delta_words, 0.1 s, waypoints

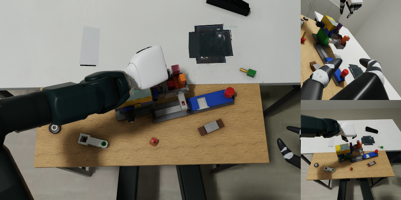R 339 787 150, -82 4 57, 43 -61 67, 30, tips 8 71 188, 24 121 186, 7 87 132, -14 98 127, -34 112 121. L 4 769 297, 7 97 21, 85 -17 50, 34, tips 10 99 185, 0 139 196, 15 94 146, 37 102 140, 57 114 131. Camera 1017, 0 96 29, 100 0 0

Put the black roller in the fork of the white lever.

R right 0 tipnear 1 open 5t500501500i500499500r500500500 L left 33 up 6 near 22 tipnear 2 ccw 6 tipright 2 open 7t500500500i500500500
